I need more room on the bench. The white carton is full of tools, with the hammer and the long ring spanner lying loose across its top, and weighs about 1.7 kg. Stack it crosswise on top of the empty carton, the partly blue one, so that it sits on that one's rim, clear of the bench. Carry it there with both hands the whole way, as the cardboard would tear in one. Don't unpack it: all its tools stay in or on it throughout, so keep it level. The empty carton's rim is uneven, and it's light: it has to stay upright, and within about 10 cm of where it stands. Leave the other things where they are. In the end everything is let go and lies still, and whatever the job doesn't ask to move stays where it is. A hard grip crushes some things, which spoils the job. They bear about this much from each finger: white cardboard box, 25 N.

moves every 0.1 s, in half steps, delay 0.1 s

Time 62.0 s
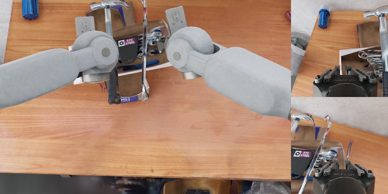C571 R519777394492587549597496523016e593683299 L454780372472589536595520523015e405675301

R487514520 L482514529
R492514513502500498500 L487512524506498497500
R495516509501500496500 L491516520506498497500
R494520503e477494510 L490518514
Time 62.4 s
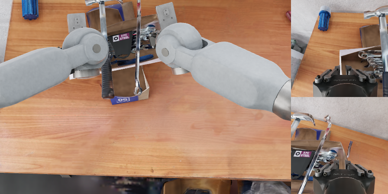C571 R516779399494586551597493523016e586682302 L451784377474589538596518523015e403679300

R494516503502500498500e481490507 L490512514504500497500
R498512502 L494508511e489516494
R500512498 L495508509e491518493
R502514498499500496500 L497510507504500497500
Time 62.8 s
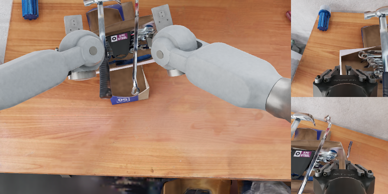C571 R515781400495585552597492522016e583682303 L450786378476589539596516523015e402681300

R500512498 L495508507
R500512498 L495506507
R504512499502500498500 L499506506
R504512497 L499504506
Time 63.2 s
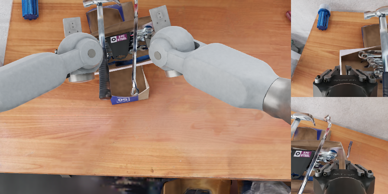C571 R514782400496585552597491522016e582682303 L450788378476589540596515524015e402683299

R505512495e494492503 L499504504
R505512495e494492503 L499502504
R505512493 L499502504
R505512493 L499502504
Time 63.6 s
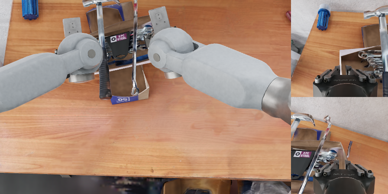C571 R514782400496584554597490522016e581681304 L450788379476589540596515524015e402683299

R505510493 L499502504
R505510495 L499502504
R505510495
R505510495
R505508495
R503508495
R503508495498500498520 L500502500500500498521
R505508495498500498520 L502502500500500498521
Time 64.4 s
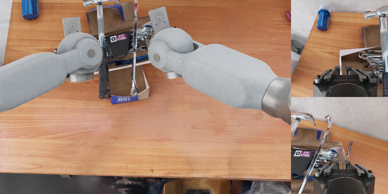C571 R514782400496584553597490522016e581681304 L449788379476588540596515524015e402683299

R501506496498500500515 L499502496500500500515
R495504495 L497502496
R495504495 L497502496
R497502496 L495502497
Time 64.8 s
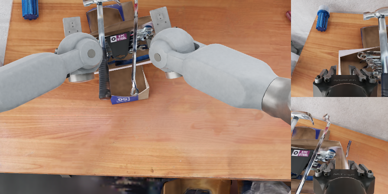C571 R515783400497585553597490522035e581681304 L450788380477588541596514524034e401683299

R497502496 L497502496
R499492492 L501492494
R500482486 L506480489
R504456473 L511454480
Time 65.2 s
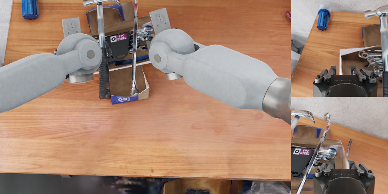C571 R515783399497585552597490522035e582681303 L449788379477589540596514524034e401683299

R506436461 L516434473
R511426452 L515422465
R514424445 L510422460
R521436448 L501434464
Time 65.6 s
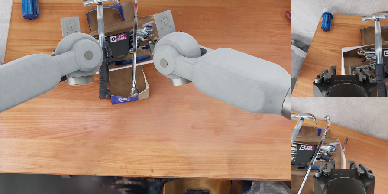C571 R518771390497585552597490522035e590674300 L451775372476589540596515524034e397678296

R522446456 L495446466e468484476
R515470476 L495470481
R503486493 L503490495
L504498501
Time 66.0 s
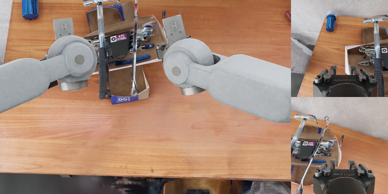C571 R522763383497585552597490522035e597668296 L449767366477588540596514524034e391674293

L502496502
L502496502
L502498502
hold
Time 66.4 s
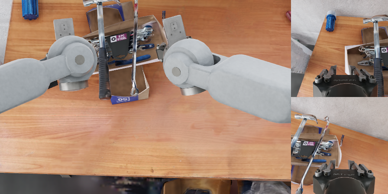C571 R521763383497585552597490522035e597668296 L449767366477588540596514524034e391674293

hold
hold
hold
hold
